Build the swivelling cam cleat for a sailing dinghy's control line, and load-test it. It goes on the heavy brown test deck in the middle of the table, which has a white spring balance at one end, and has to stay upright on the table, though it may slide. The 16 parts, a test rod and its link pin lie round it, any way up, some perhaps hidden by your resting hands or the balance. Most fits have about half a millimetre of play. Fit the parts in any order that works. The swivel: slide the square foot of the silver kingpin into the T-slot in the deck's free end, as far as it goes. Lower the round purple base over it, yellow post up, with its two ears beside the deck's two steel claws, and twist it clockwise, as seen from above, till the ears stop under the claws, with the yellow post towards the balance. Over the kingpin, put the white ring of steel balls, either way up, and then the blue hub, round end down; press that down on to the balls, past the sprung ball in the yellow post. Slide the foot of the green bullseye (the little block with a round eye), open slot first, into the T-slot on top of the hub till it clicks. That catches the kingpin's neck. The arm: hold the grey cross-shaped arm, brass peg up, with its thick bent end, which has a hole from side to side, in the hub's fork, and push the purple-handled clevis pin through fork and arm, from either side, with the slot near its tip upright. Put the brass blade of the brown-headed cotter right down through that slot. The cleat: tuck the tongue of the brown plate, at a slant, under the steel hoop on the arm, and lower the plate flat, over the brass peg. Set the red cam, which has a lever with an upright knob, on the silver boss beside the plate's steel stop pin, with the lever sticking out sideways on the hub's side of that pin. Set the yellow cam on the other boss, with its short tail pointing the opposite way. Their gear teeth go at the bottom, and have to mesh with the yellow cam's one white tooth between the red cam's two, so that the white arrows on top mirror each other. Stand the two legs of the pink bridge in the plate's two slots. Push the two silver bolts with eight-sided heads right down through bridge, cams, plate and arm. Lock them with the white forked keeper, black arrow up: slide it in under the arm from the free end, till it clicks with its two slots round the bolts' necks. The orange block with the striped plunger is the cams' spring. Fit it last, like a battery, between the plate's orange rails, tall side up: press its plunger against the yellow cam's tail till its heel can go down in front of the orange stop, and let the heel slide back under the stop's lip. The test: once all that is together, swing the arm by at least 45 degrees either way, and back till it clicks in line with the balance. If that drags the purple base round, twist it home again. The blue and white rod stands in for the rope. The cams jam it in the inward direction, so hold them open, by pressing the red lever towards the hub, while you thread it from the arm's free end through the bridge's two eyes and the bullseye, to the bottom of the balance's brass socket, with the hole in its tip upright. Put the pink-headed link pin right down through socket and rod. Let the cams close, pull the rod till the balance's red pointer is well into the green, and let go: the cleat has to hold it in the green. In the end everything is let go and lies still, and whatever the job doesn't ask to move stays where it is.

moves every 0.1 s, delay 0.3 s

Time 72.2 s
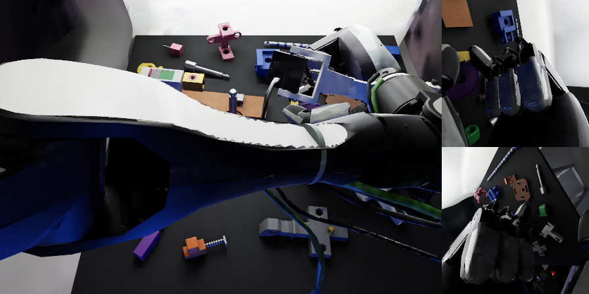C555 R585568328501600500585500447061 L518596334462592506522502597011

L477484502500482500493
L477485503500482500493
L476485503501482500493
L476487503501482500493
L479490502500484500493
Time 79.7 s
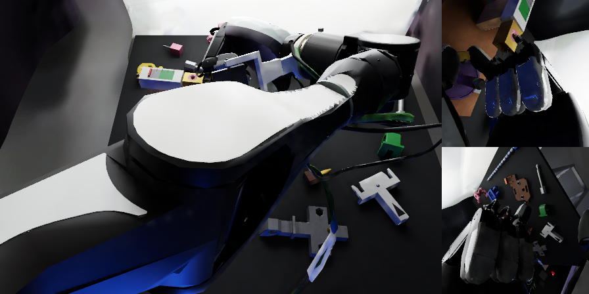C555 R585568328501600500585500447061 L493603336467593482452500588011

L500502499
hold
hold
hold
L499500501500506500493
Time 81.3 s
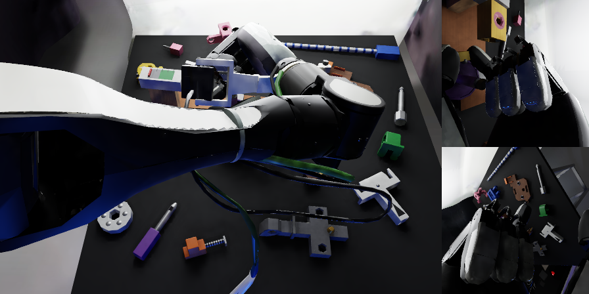C555 R585568328501600500585500447061 L492603340462592502501498600011

L498499503500508500493
L499499502500504500493
hold
hold
hold
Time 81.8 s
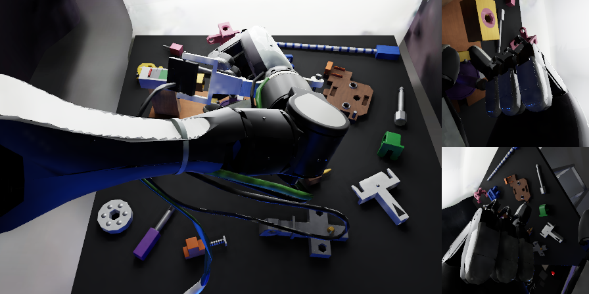C555 R585568328501600500585500447061 L492603341464593509521499598011

hold
L500500501500501500515
L500500501500500500515
L500500501500500500511
L500500500500499500507
L500500499500499500506
L499500499500499500505
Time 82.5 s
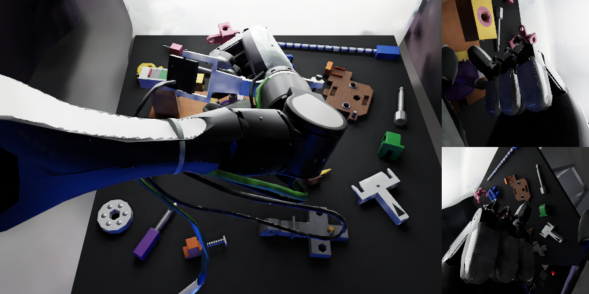C555 R585568328501600500585500447062 L492603342464593510523499597014

hold
L499496499
L499491499
L497480500
L497468501
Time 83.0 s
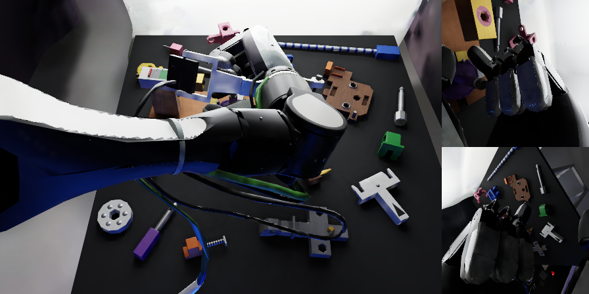C555 R585568328501600500585500447062 L492603342464593510523499597016

L497475502
L497488502
L498499500
L498501499
hold
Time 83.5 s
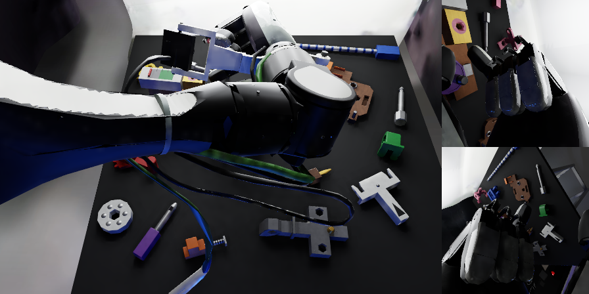C555 R585568328501600500585500447062 L492594342464593510522498597016

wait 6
L504487499500500499540
L507474497500499497540
L506463496502498494535
L503458497503498493522
L491466494502497490514
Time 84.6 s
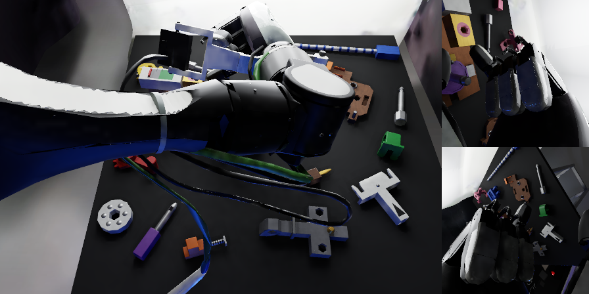C555 R585568328501600500585500447062 L492592340465593508521500598037

L482473492501496488509
L471486486501494486507
L464496482501493485505
L470499487500495491505
L470504485500496493500
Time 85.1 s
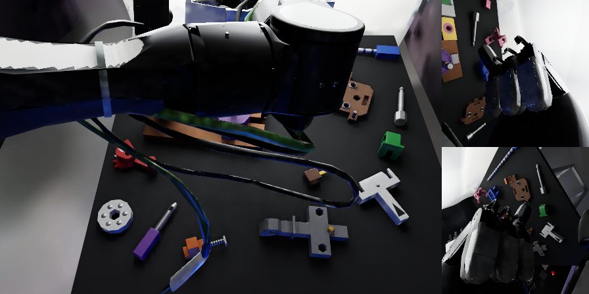C555 R585568328501600500585500447062 L491578337480597509517494598054

L473509481500495490500
L472511479499496491500
L470512478499495492500
L471513476499495492500
L472514475498496493500
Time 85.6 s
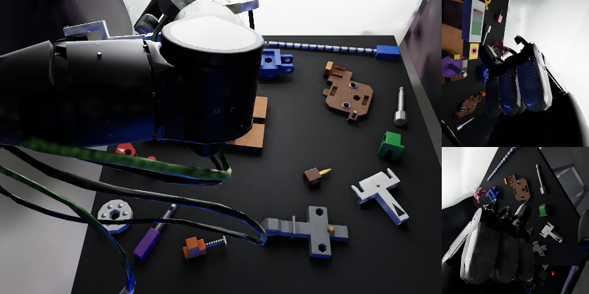C555 R585568328501600500585500447062 L479580329499600508507492599055

L472514474498496493500
L472513473498496493500
L473513473498496495500
L474513473498496496500
L477512475498497496500
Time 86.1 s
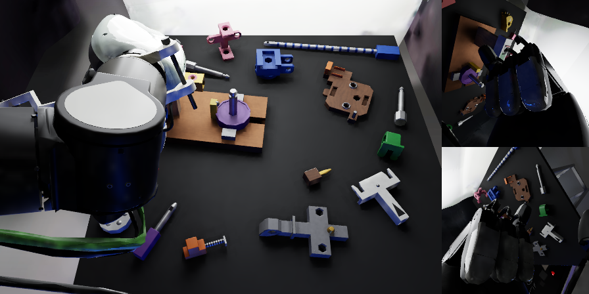C555 R585568328501600500585500447062 L468587317514599506499494600055

L480510477498498497500
L484507483498499499500
L489508488498499499500
L493509492
L495510494
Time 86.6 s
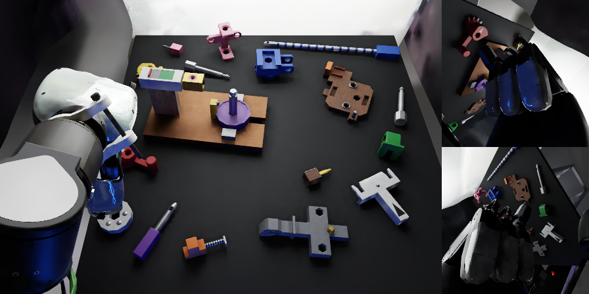C555 R585568328501600500585500447062 L459593306523597504492497600055

L496509495
L497507496499500500500
L497506496
L498506497500500499500
L497507497
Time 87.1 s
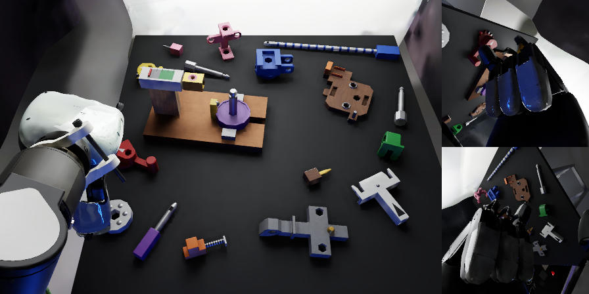C555 R585568328501600500585500447062 L456597302524597503492499600055

L498505498
L499503499
hold
hold
hold
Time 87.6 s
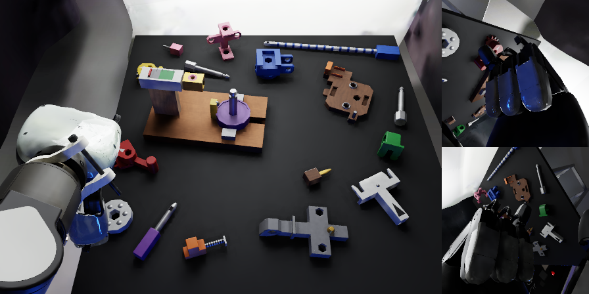C555 R585568328501600500585500447062 L455600300525597502492500600055

L504508501
L506515501499500499500
L507519500
L505514500
L504511500
L503509501
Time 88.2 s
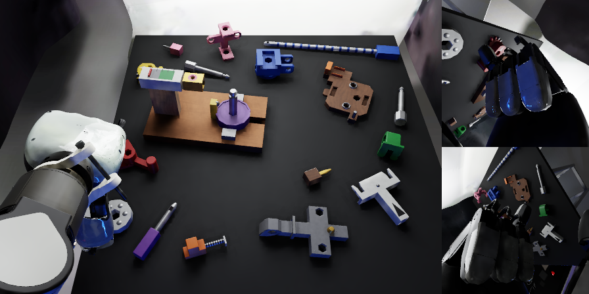C555 R585568328501600500585500447062 L456603300526597502491500600055

L503509501
L502506501
L503506500
L502507501
L502507500
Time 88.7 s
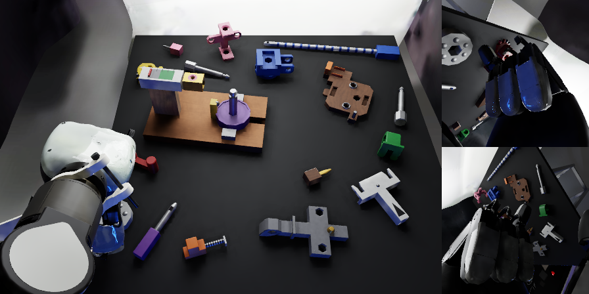C555 R585568328501600500585500447062 L458608300526597501492501600055

L501505500500500500492
L500503500500500500492
L500502501500500500495
L500503501
L500502501501500500460
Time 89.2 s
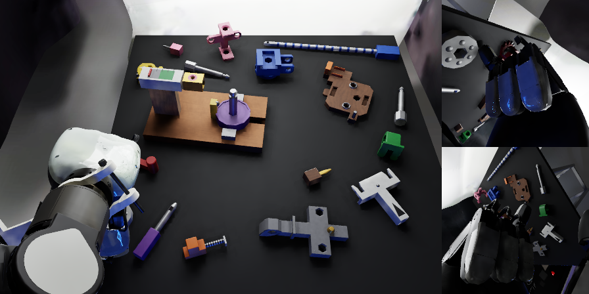C555 R585568328501600500585500447062 L459610300526596501492501600054

L500501500500500501460
L500501500500500501461
L501500501500500500461
L501501501500500500461
hold
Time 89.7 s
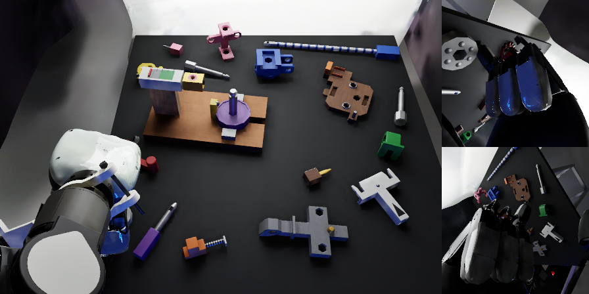C555 R585568328501600500585500447062 L458611300526597502492500600043

hold
hold
hold
hold
hold
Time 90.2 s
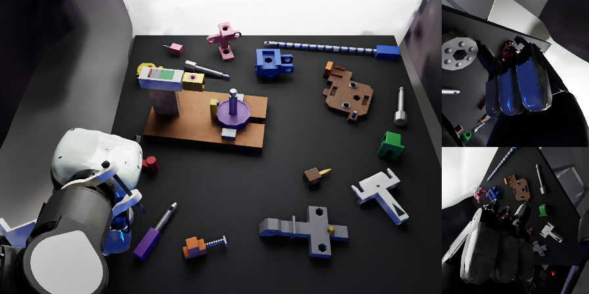C555 R585568328501600500585500447062 L459611301526597502492500600043

L500495499
L500489498
L501478499
L502468501
L502475502
L501487502
L500496500
L501498500
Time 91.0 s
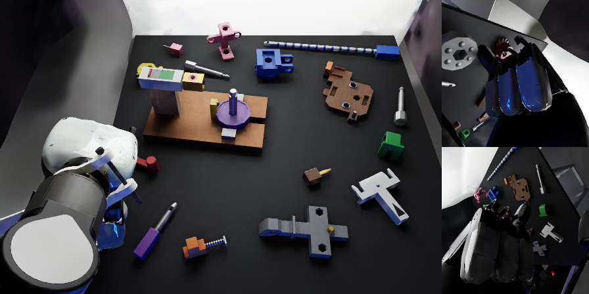C555 R585568328501600500585500447062 L458604300524597501491501600043

L501498500
L501498500
L501498500
hold
hold
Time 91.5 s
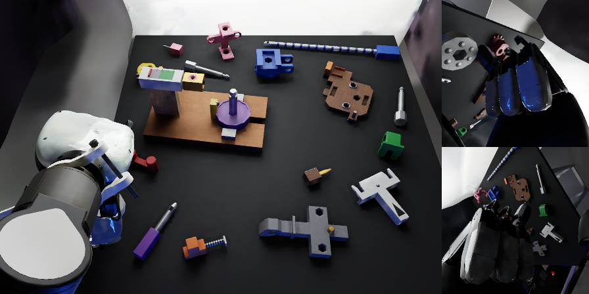C555 R585568328501600500585500447062 L458603300525597502491501600043

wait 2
R488502497496499503500 L504488505500502499490
R476504493493497506500 L509476509500505499490
R468508491492496507500 L516471517501506499490
R467511491492496506500 L520474522501507499490
R467513490493497505500 L524478525501507498490
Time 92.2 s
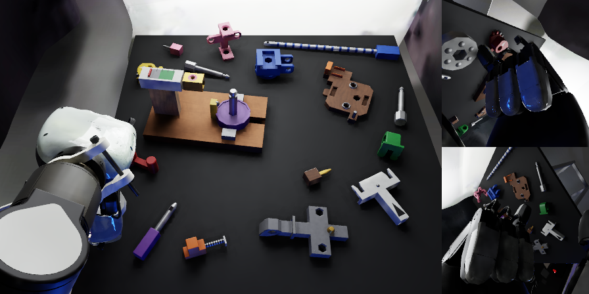C555 R583568327498600497584500446062 L459600301525597500494501600043

R467513490493497505500 L527482526501507497490
R466514489493497505500 L528485527500507498490
R466514489493497505500 L531486527500508498490
R477510493495498503500 L523491518500505498490
R477510493496498503500 L523493519500506498490
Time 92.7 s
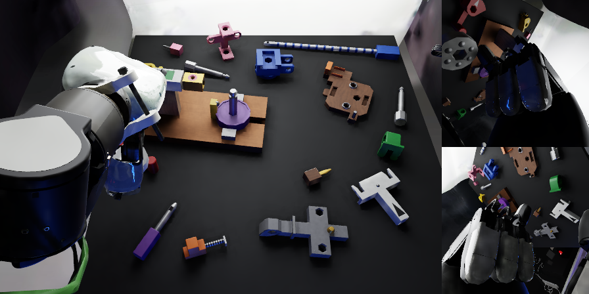C555 R567574322487598484587503450062 L469588312524597497508501600043

R473512492495498504500 L525495522499507499490
R468515489493497505500 L531492528500508498490
R476510491495497503500 L523495518500505498490
R475511491495497503500 L524497518500506499490
R472513491495498504500 L526499522500508500490
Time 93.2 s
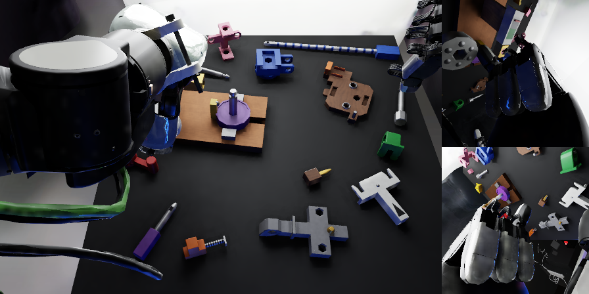C555 R557578319481595476587505452062 L478585321524597495518501598043

R468516489493498505500 L531498528500509499490
R464517486492497506500 L531501525500508498490
R463518486492496506500 L527503522500507498490
R466517487492497505500 L523505518500506499490
R478511492495498503500 L515503511500504499490
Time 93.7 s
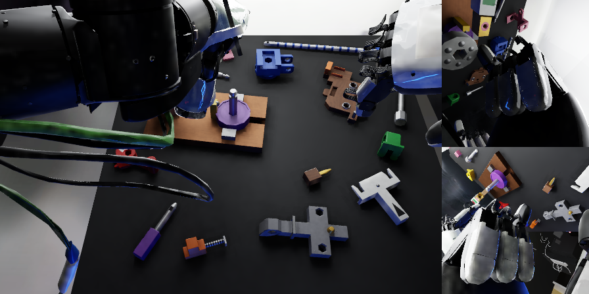C555 R545583315475591468589508454062 L489583331524597492529501596043

R483510494496498503500 L511504507499503500490
R485510494496498503500 L508506505499503500490
R485511494495499503500 L508507506
R485510494495498503500 L507506504500502500490
R488508495496498502500 L505506503
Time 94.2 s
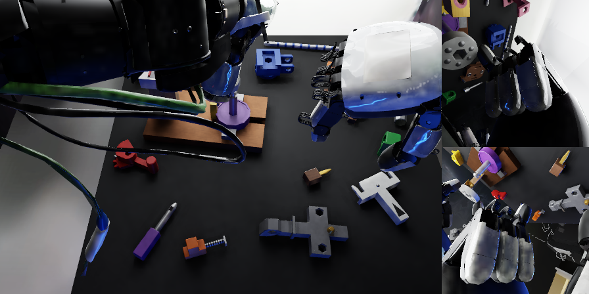C555 R533589310470586459590510457062 L496585337524597490536501593043

R492506496 L504505502500502500490
R495503497 L504506502
R498502499 L503508502500502500490
L503509501
L503510501499502500490
